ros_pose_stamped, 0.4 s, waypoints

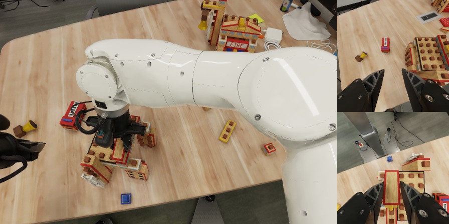R 412 28 200, -23 11 -97, 42 91 0, 31. L 458 250 226, 47 -22 -86, -42 -91 0, 41. Camera 171 -46 744, 50 -12 -86, -24 -97 0
right_pose: {position: {x: 0.4124, y: 0.0283, z: 0.2005}, orientation: {x: -0.212, y: -0.969, z: -0.030, w: 0.126}}
right_gripper: {position: 0.0313}
left_pose: {position: {x: 0.4582, y: 0.2496, z: 0.2261}, orientation: {x: 0.941, y: -0.207, z: 0.262, w: 0.059}}
left_gripper: {position: 0.0414}

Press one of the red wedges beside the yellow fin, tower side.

right_pose: {position: {x: 0.4123, y: 0.0292, z: 0.1966}, orientation: {x: -0.213, y: -0.968, z: -0.029, w: 0.127}}
right_gripper: {position: 0.0000}
left_pose: {position: {x: 0.4574, y: 0.2546, z: 0.2233}, orientation: {x: 0.942, y: -0.203, z: 0.259, w: 0.057}}
left_gripper: {position: 0.0421}
